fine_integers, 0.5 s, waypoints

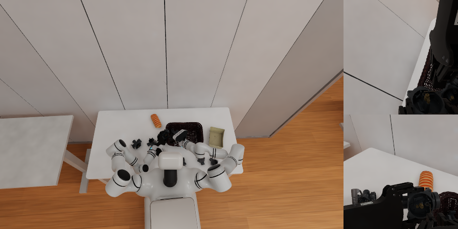R 375 -26 182, 60 51 -61, 61 -79 -5, 12. L 391 20 172, 83 -45 -33, -50 -36 -79, 54. Camera -190 -2 1444, 51 -3 -86, -5 -100 0
37470,-2625,18234,-24323,-7976,-11590,1178,39083,1959,17194,-17405,15840,-16211,5392

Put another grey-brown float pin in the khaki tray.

38920,-1361,16843,-24313,-8048,-11566,1102,39079,1955,17194,-17418,15846,-16216,1276
